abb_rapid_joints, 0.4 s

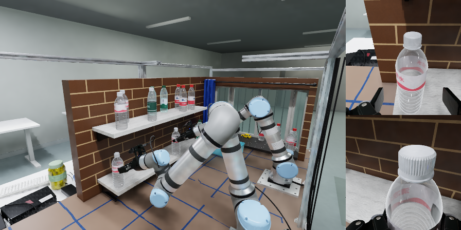R joints 105 -64 107 -197 -83 -4, 690 -12 275, 83 36 -42, 40 -92 0, 64. L joints -61 -107 -124 23 67 12, 670 475 259, 90 6 -43, 6 -100 0, 88. Camera -125 1032 774, 61 -76 -22, -78 -62 0
T_ROB_R: MoveAbsJ [105.3,-63.7,106.7,-197.1,-82.5,-4.2], vmax, fine, tool0;
T_ROB_R: g_MoveTo 63.5;
T_ROB_L: MoveAbsJ [-61.0,-106.9,-124.5,22.9,67.3,11.7], vmax, fine, tool0;
T_ROB_L: g_MoveTo 87.6;

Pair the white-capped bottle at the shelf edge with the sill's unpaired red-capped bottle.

T_ROB_R: MoveAbsJ [103.2,-82.8,120.7,-192.0,-80.7,-5.1], vmax, fine, tool0;
T_ROB_R: g_MoveTo 23.7;
